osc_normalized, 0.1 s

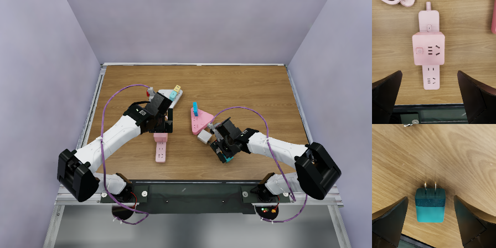R 180 -148 22, 25 21 -94, 62 -78 -1, 66. L 252 158 152, 51 -2 -86, -2 -100 1, 82. Camera -155 34 940, 48 0 -88, 0 -100 0

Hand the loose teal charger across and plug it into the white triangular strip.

[0.001, 0.001, 0.002, 0.000, 0.000, 0.000, -0.60, 0.000, 0.000, -0.003, 0.002, 0.003, 0.001, -1.00]
